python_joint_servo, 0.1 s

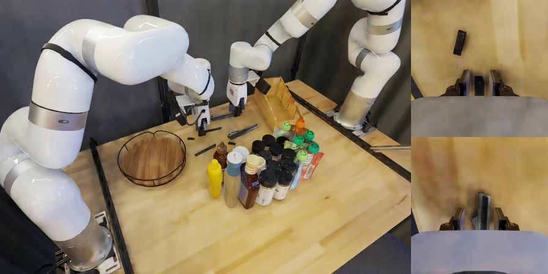R joints 166 -26 -202 58 14 35 141, 293 -141 18, 0 0 -100, -99 13 0, 39. L joints 24 31 4 71 -6 38 -136, 261 52 12, 0 0 -100, 98 -20 0, 27. Camera -389 396 690, 62 -35 -70, -49 -87 0
right.servo_j([2.889, -0.445, -3.528, 1.015, 0.251, 0.615, 2.464])
right.gripper.move(0.039)
left.servo_j([0.410, 0.546, 0.073, 1.235, -0.108, 0.669, -2.372])
left.gripper.move(0.027)

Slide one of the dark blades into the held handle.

right.servo_j([2.891, -0.447, -3.528, 1.015, 0.252, 0.615, 2.463])
right.gripper.move(0.035)
left.gripper.move(0.026)
